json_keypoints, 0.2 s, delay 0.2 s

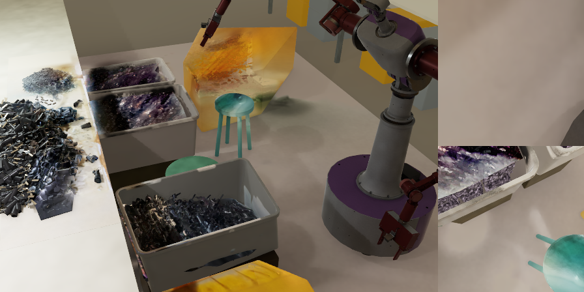R 662 -817 141, 37 -31 -88, -53 -84 7, 92. L 301 391 -466, 24 -1 -97, 1 -100 1, 92. Base. Camera 1587 1380 1077, -35 -75 -56, -91 42 0
{"right": {"points": [617.4, -779.7, 246.5, 691.4, -769.6, 137.2, 631.7, -863.9, 145.4]}, "left": {"points": [272.2, 391.3, -349.7, 301.6, 334.5, -465.7, 300.3, 446.5, -466.8]}, "base": [0.0, 0.0, 0.000]}

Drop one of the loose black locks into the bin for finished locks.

{"right": {"points": [617.5, -779.8, 246.7, 691.6, -769.8, 137.4, 631.8, -864.2, 145.6]}, "left": {"points": [272.3, 391.4, -349.7, 301.9, 334.6, -465.6, 300.6, 446.6, -466.7]}, "base": [18.2, -6.3, 0.028]}
